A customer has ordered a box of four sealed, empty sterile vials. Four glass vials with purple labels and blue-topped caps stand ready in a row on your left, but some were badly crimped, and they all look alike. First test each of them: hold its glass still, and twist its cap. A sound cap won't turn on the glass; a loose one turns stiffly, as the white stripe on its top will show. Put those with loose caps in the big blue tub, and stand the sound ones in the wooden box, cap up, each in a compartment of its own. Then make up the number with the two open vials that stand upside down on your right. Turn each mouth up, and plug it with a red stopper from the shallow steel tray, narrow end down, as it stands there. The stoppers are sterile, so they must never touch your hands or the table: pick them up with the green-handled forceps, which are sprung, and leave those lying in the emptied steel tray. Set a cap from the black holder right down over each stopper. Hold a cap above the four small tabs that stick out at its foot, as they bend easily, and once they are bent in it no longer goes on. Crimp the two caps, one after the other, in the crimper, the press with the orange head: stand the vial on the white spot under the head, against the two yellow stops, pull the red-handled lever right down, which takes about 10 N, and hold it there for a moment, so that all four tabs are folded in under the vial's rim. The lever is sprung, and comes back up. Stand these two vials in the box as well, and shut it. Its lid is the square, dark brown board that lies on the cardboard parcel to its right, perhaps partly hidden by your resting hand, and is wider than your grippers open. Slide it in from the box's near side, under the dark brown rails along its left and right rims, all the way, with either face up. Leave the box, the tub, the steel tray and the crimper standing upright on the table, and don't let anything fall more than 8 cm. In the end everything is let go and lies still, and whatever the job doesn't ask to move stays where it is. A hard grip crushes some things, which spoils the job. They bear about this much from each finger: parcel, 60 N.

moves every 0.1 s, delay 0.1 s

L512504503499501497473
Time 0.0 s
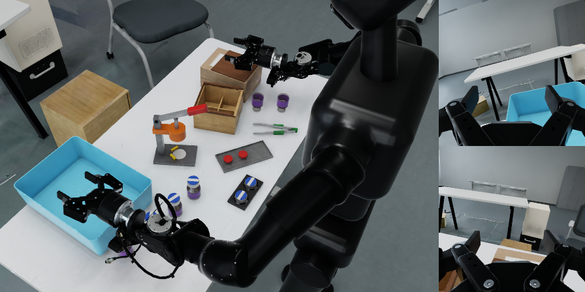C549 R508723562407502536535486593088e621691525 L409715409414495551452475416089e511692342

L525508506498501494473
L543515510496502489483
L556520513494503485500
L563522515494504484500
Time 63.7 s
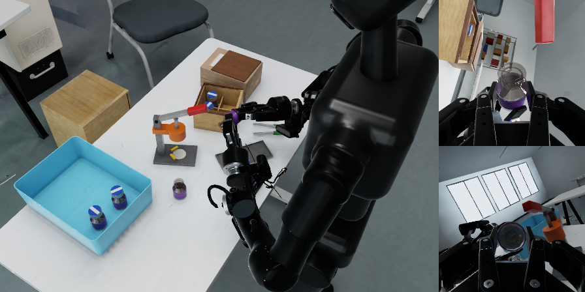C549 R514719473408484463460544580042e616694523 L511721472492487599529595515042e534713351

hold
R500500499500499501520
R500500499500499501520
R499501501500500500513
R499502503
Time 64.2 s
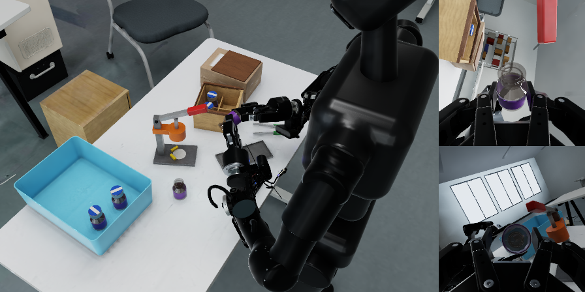C549 R514718472409482462458543580060e616694523 L512722472492487599529595514042e534713351

R499501503
R499501502
R500501502
R513503506
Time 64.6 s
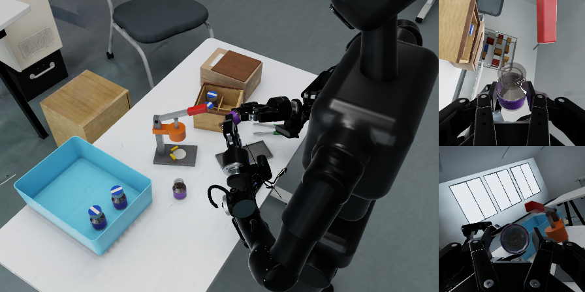C549 R514719473409483462458543580061e617694524 L512722472492487599529595514042e534713351

R525505510
R534520520506503489495
R537531528512505480495e539468512
R537537533517506475500e537460512 L497505494496502509490
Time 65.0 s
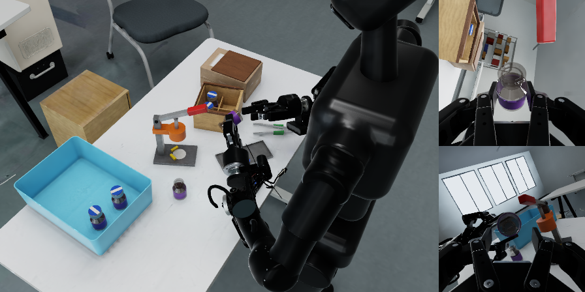C549 R524724478407494463464542583059e624688526 L512722473492487599529595515042e533713351

R534539535519508473500 L494510487493504517490
R533538534519507472500 L489516479490505526490
R533538533519507472500 L487520476488506532490e483483482
R531535533520506472500 L485522474487506533490
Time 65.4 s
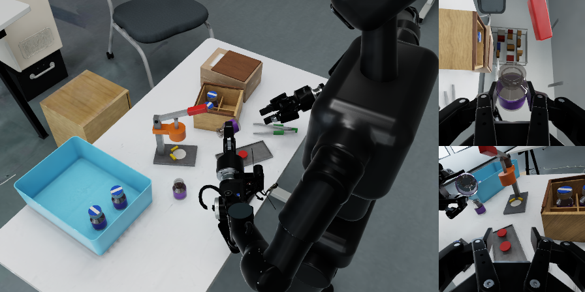C549 R538742493411540478489526596057e634673530 L510727467501497600500600503042e529709346

R530534532519506473500 L484520473487505532490
R522525525515505480500 L484520473487505533490
R516519517510503485500 L486521473487506533490
R507509506505501493500 L485520474487506533490
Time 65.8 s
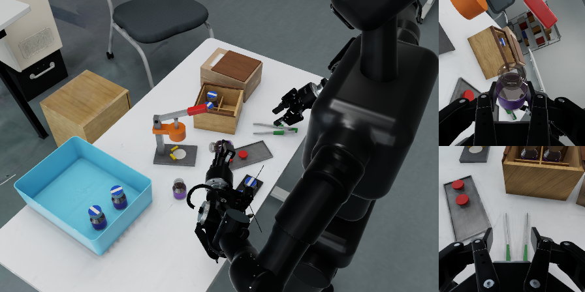C549 R550755506430572500502503600057e634668532 L505736456506518598453587486042e523701339

L485520474487506533490
R500500497 L485519473487505533490
L485519473487505533490
L486520474487506532490
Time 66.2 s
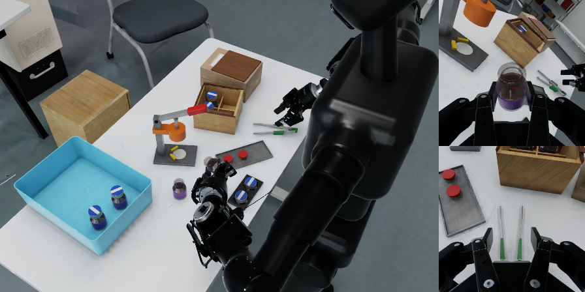C549 R551756507433574502503500600057e633668532 L499745445500539592416551479042e520693333

L486521474487506531490
L488521478490504526490
L491523481492503521490
L495527488495502512490
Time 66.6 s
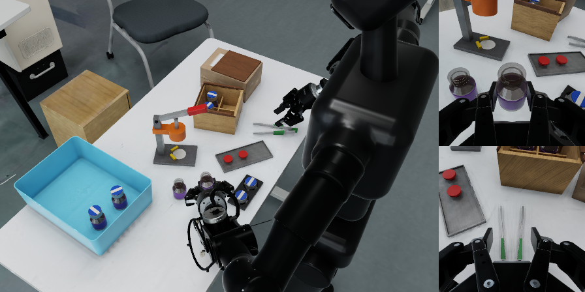C549 R551756507433574502503500600057e633668532 L494754436488551585402508481042e519689330

L496529494498500504490
L499520499
Re505503498 L500511500
Re505503498 L499506500
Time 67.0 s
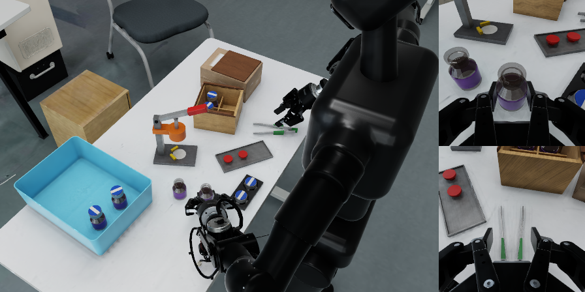C549 R551756507433574502503500600057e633668532 L494763434485553584402500482042e520692331

L499506499
L499504499
L499502499
L499502499
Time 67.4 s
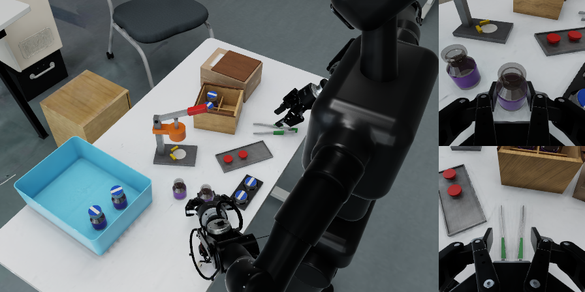C549 R551757507433574502503500600057e634669531 L494764434485552584402500482042e521693332

L499502499
L499502498
L499502498
L499501499
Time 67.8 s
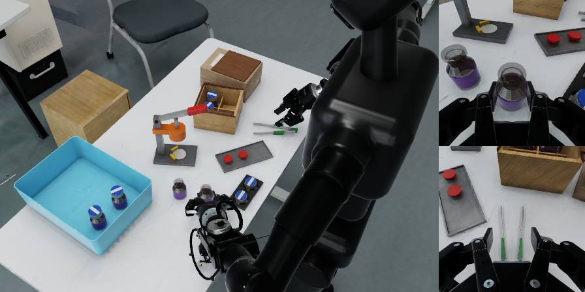C549 R551757507433574502503500600057e634669531 L494764434485552584402500482042e521693332

L499501499
L499501499
R498507500 L499501499499500500520
R496514500 L499501499499500500520
R496519501 L501492489500500500517
R497520500 L503480481
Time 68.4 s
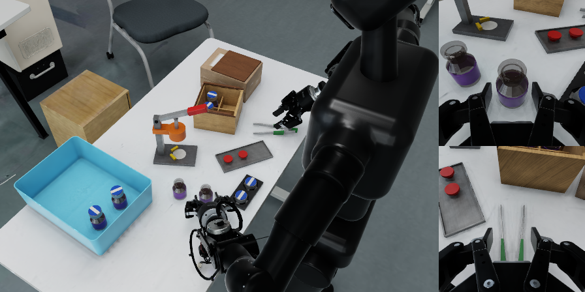C549 R549760507433574502503500600057e633672531 L494764433485553583402500482059e521692331

R497519500 L504478477
R497518500 L504479478
R498512500500501500478 L502487487
R499506500500501499478 L500495496
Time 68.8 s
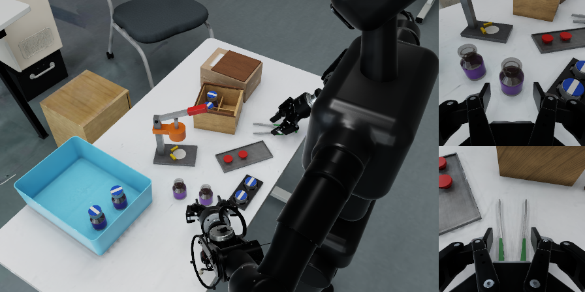C549 R548767506433574502503500600053e631677530 L495757425485553583402500482061e522685324

R500502501500501499487 L500497501
R500501502 L500497502
R500501502 L500497502
R501501502 L500497502
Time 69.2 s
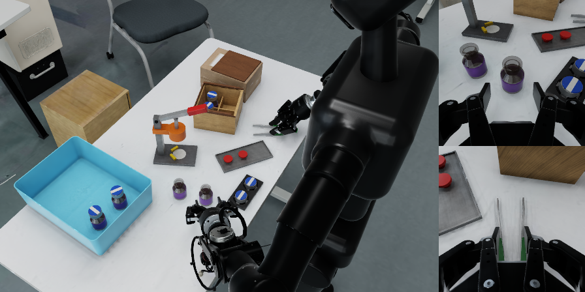C549 R548768506433574502503500600037e631679530 L495757424485553583402500482061e522684324

R501500502 L500498501
R501500502
R500500502
hold
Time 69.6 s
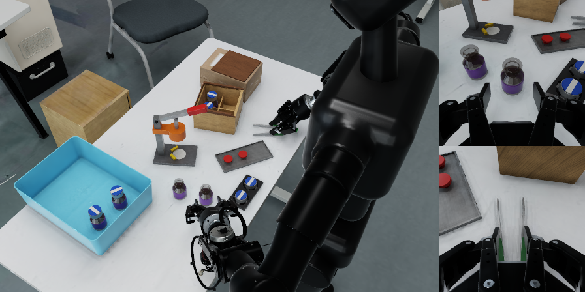C549 R548768506433574502504500600037e631678530 L495756424485553583402500482061e522683324

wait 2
R500490500500499500500 L512499501501505500491
R500479499 L525498502503509500491
R489476485500490501500 L543499502504515500494
R480480472500480500500 L555499503505520500500
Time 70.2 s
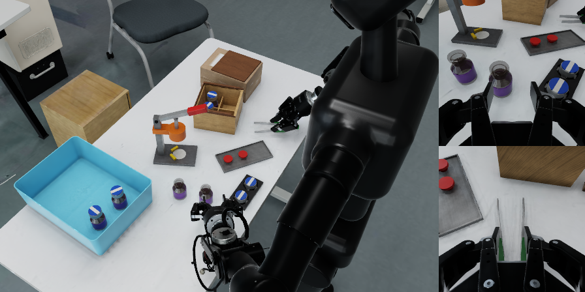C549 R548764505434575500501500600037e630675531 L502755425493550586400500492053e522683323

R472484460500473500500 L545500502505517500500
R468487455500469500500 L530500502504511499500
R472493459500473500500 L514501501501505500500
R475496467500478500500 L505501500
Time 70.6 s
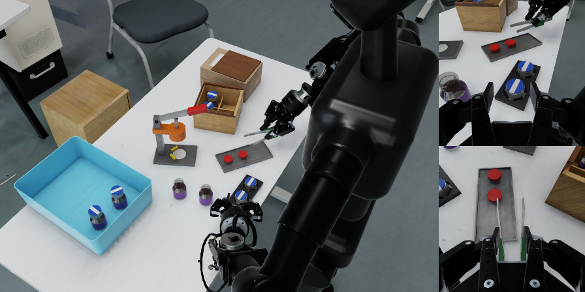C549 R539759490440577476463500593037e622675532 L518754426511544589401500513053e523684323

R486505479500487500500
R492510492500496501500 L501502499
R499509495 L500502499
R500503495 L500502499
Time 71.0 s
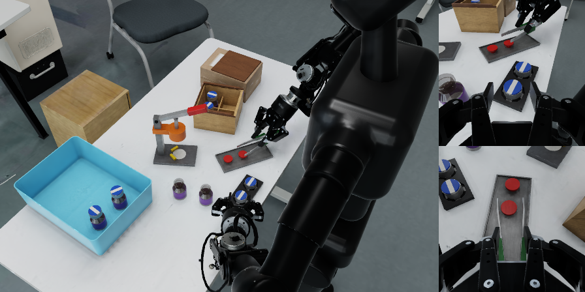C549 R534761484445577468450500586037e615678532 L519754427512544589401500513053e523684323

R500500496
R500499497
R500499497
R500500498
R500500498
hold
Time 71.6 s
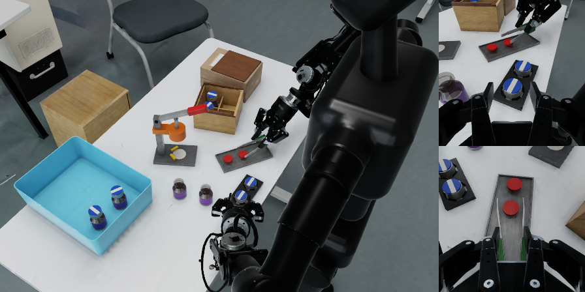C549 R534761483445577467449500586037e615679532 L519755426512544589401500513053e523684323

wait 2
R500503500499501502500
R500507499498502503500
R501511500
R501510501
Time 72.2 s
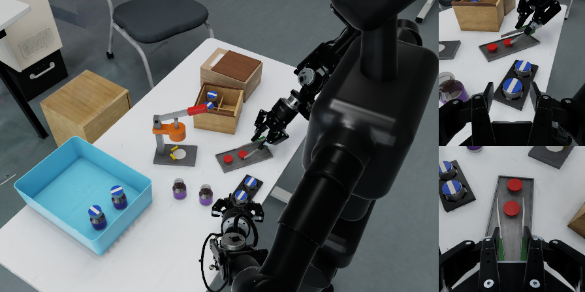C549 R533763482442575467450500587037e615680531 L519755426512544589401500513053e523684323

R500506501
R500504500
R500502500500500500491
R500501501500500500491
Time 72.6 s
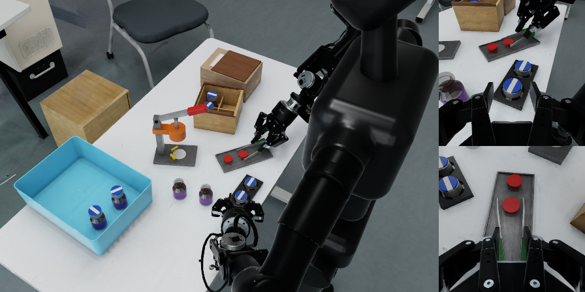C549 R533765482442575467451500587036e615681531 L519755426512544589401500513053e523684323

R500501501500500500494
hold
hold
hold
